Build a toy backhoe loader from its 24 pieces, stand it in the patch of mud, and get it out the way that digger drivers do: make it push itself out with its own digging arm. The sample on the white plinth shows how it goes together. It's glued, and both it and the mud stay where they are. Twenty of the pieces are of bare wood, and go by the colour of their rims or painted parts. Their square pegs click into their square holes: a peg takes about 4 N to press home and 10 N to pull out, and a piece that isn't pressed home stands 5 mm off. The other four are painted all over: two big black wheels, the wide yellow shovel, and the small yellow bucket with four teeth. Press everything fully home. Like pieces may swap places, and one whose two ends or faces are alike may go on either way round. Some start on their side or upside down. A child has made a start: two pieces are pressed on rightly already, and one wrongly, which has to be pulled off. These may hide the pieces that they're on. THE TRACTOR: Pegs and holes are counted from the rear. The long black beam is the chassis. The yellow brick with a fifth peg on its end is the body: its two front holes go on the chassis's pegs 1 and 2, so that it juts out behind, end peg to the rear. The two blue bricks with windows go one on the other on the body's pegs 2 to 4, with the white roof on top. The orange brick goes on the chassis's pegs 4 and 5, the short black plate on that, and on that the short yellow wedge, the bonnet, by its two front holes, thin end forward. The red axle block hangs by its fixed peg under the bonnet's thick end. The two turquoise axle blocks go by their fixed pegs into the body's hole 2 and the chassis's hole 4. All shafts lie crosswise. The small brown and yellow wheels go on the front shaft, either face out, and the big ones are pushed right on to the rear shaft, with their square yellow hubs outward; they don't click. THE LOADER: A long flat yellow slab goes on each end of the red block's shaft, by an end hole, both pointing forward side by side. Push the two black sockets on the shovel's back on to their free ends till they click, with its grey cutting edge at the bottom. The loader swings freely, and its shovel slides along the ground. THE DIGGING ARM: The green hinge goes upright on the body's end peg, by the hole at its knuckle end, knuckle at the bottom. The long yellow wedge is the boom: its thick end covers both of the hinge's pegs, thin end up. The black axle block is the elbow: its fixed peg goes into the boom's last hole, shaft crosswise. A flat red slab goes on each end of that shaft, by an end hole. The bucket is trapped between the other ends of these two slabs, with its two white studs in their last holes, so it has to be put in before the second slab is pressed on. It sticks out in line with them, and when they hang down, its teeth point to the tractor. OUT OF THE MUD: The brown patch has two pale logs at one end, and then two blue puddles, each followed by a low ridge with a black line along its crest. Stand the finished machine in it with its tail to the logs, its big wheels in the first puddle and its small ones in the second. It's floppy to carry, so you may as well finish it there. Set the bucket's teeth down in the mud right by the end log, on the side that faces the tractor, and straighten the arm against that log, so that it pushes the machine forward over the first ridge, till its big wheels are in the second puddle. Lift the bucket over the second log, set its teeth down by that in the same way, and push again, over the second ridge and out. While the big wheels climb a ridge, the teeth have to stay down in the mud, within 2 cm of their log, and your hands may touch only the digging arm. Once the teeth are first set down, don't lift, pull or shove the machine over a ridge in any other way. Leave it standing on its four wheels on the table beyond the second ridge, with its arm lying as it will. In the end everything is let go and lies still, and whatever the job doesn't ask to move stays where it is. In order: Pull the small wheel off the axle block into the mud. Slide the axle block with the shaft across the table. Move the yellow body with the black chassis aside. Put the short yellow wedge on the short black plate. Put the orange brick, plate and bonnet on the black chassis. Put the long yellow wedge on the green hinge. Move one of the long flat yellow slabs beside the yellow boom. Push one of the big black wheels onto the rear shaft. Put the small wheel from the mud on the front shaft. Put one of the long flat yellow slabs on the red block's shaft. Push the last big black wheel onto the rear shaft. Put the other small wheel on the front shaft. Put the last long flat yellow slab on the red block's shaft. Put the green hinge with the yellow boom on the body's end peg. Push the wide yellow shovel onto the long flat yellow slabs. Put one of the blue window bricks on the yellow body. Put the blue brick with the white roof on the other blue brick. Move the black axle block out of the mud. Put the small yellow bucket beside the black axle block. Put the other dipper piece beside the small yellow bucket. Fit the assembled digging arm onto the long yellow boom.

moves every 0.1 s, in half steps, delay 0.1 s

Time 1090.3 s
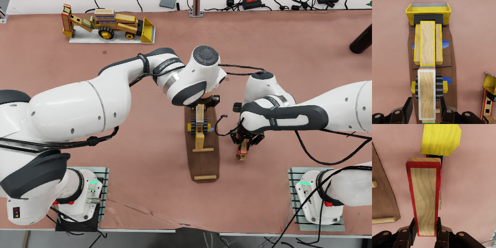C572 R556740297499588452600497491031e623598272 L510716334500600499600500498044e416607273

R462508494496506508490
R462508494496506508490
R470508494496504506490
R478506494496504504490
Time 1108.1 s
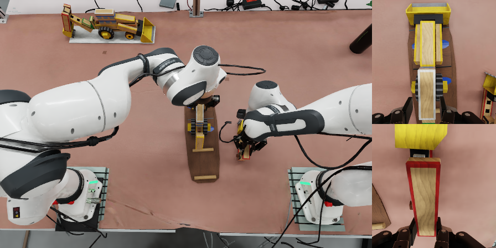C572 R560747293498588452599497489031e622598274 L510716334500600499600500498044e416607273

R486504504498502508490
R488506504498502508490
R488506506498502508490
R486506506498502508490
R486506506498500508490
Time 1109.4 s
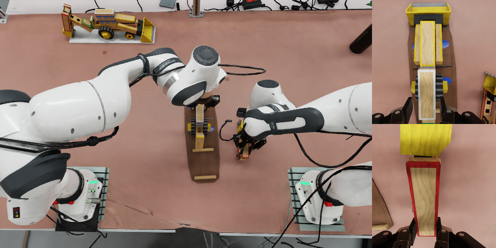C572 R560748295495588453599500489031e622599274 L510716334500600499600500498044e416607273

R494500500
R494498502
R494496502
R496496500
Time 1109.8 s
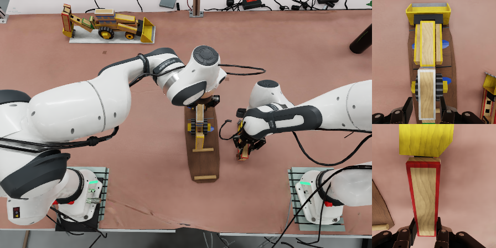C572 R559748294494587452599500489031e622599276 L510716334500600499600500498044e416607273

hold
hold
hold
hold
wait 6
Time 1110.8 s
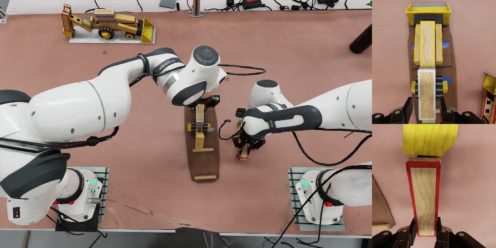C572 R558748294494587452599501489031e622599276 L510716334500600499600500498044e416607273

R502496502500502500490
R500494504502504500490
R498490504502506498490
R496488504502508498490
R498490504502506498490
R500494502
R502496502
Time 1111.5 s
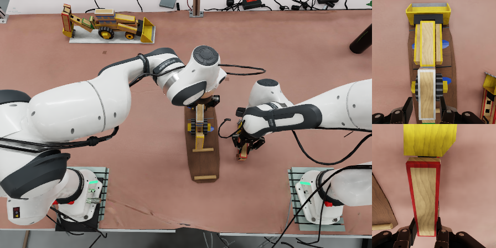C572 R558748295493587451599501487031e622599276 L510716334500600499600500498044e416607273

R504498500
hold
R504500500
hold
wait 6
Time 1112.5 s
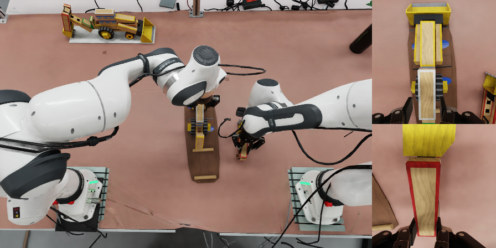C572 R558748295493587451599500486031e622599276 L510716334500600499600500498044e416607273

hold
hold
hold
hold
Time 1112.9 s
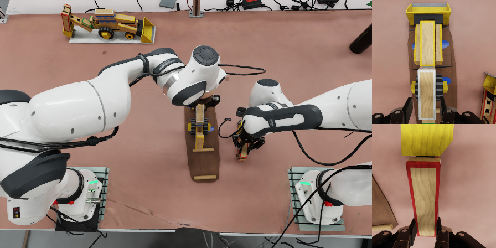C572 R558748295493587452599500485031e622599276 L510716334500600499600500498044e416607273

hold
hold
hold
hold
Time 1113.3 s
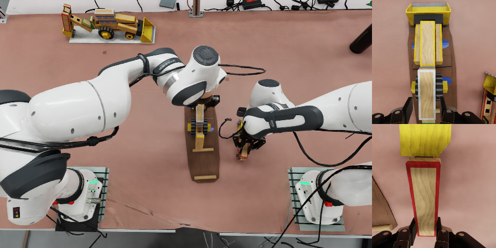C572 R558748295493588453599500485031e622599275 L510716334500600499600500498044e416607273

hold
R496500500
R494500500
R494502500
R494504500
R494504500
R496506500
R496506500
R496508498
R496508498
R496510498
R496510498
R496512498
R496512496
R496514496
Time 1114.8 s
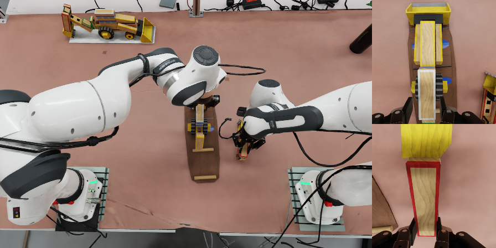C572 R558748295493588453599500485031e622599275 L510716334500600499600500498044e416607273

R496514496
R494514496
R494514496
R494516496
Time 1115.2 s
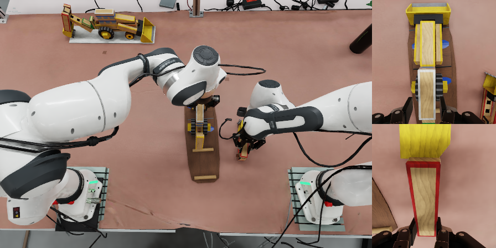C572 R559748295493588454599500485031e622599275 L510716334500600499600500498044e416607273

R494514496
R494514496
R494514496
R494514496
R494514496
R494514496
R494514496
R494514496
R494510496
R494508496
R494504496
R494502496
R494500496
R494496496
R494496494
R494496490
R494496490
R494496492
R494498492
R494500492
R494500492
R494502492
R494504496
R496504498
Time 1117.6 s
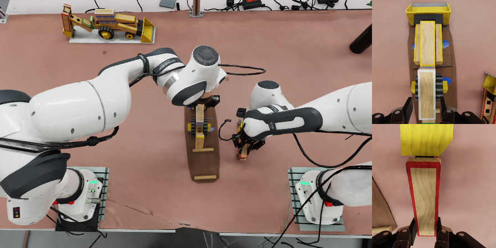C572 R558748294493588454599500486031e622599275 L510716334500600499600500498044e416607273

R496506498
R496508498
R496508498
R496510498
R496512498
R496512498
R496512498
R496512498
R496512498
R496512498
R496512498
R496512498
R496512498
R496512498
R496510500
R496506500
R496504502
R496500502
R496498504
R496494504
R498490504
R498488506
R498484508
R498482510
R498486510
R500488510
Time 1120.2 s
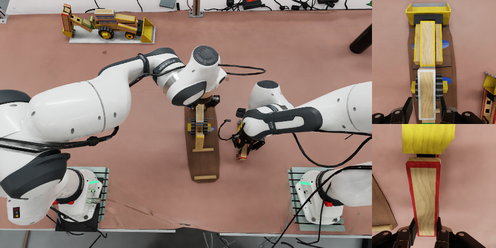C572 R558748294493588453599500486031e622599275 L510716334500600499600500498044e416607273

R502490510
R502492510
R502494510
R502496510
R504496508
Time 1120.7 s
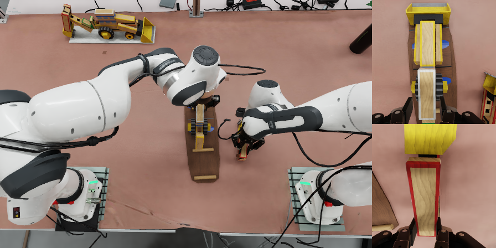C572 R557748295493588453599500486031e622599275 L510716334500600499600500498044e416607273

R504498506
R504498506
R504498506
R504498506
R504498504
hold
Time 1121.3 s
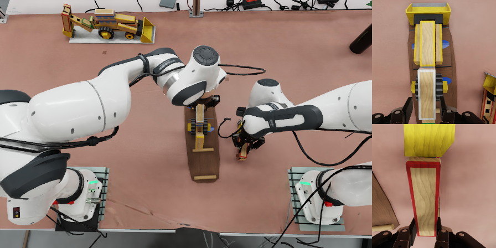C572 R558747295493588452599500485031e622599275 L510716334500600499600500498044e416607273

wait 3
R504500500500496500490
R506500498
R506500498500492500490
R508500498500490500490
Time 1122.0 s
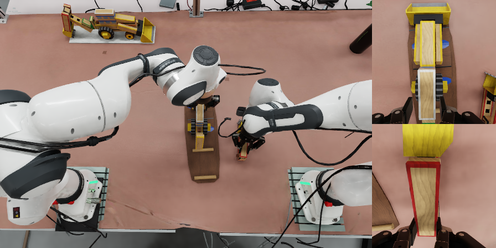C572 R558747295493587452599500485031e622599275 L510716334500600499600500498044e416607273

R506500498500492500490
R504502500
R504504500
R504506502
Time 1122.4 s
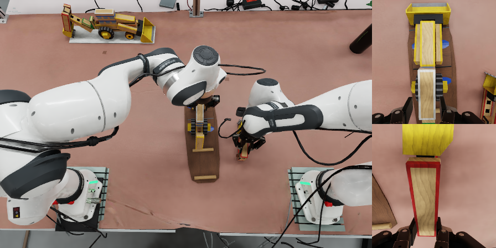C572 R558747295494587451599499487031e622599275 L510716334500600499600500498044e416607273

R504506502
R504508502
R502508500
R502508500
R502508500
R502508500
R502508500
R502508500
R500506502
R500506502
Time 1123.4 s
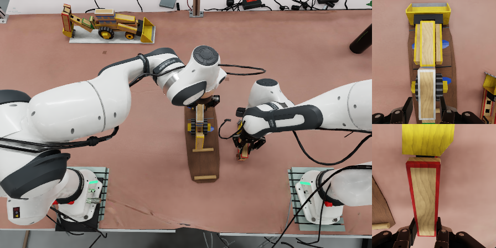C572 R559747294495587451599499489031e622599276 L510716334500600499600500498044e416607273

R498504504
R498502504
hold
hold
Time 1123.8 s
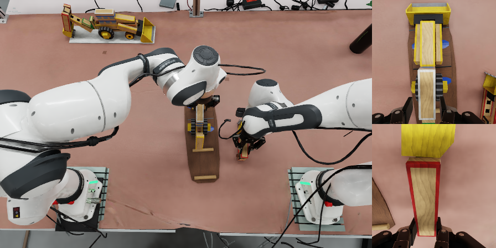C572 R559748295495587451599500489031e622599277 L510716334500600499600500498044e416607273

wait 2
R496498502500504500490
R496498502
R496500502
hold
R496502498
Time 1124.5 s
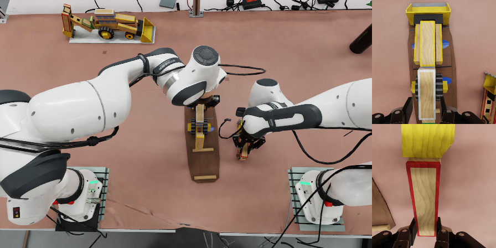C572 R559748295494587451599500488031e622599277 L510716334500600499600500498044e416607273

R496502498
R496504498
R496504498
R496506498
R498506496
R498506496
R498506496
